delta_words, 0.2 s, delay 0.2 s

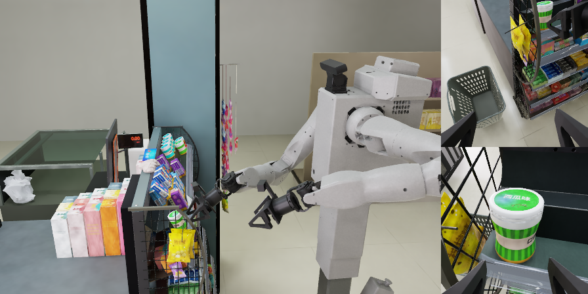R -118 787 1357, -78 57 -25, -27 6 96, 58. L 116 670 1142, -77 57 28, 34 0 94, 73. Base. Camera 846, 0 34 94, 100 0 0

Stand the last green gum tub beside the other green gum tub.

R left 4 up 8 away 1 tipnear 1 tipleft 1 open 1 L right 0 tipaway 0 open 2 B500500500
